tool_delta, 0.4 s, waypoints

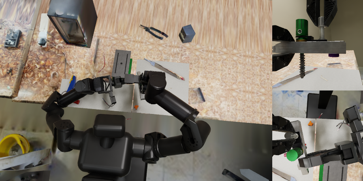R 47 1190 351, -12 99 5, 6 -4 100, 17. L 21 1246 436, 97 9 21, -11 99 6, 26. Camera 1445, 0 96 28, 100 0 0

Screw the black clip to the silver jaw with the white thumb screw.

R500500500500500500514 L497500500500499500474
